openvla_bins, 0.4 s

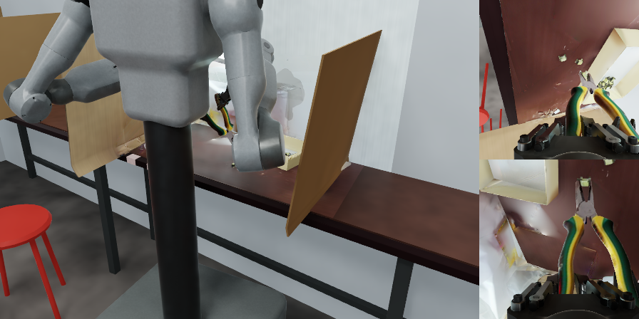R -64 -182 1418, -36 35 87, -63 60 -50, 23. L -112 -141 1377, 80 60 9, 39 -63 67, 21. Camera 604, 0 -92 -40

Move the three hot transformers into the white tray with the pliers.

129 128 130 128 127 128 0 129 128 129 127 127 127 0
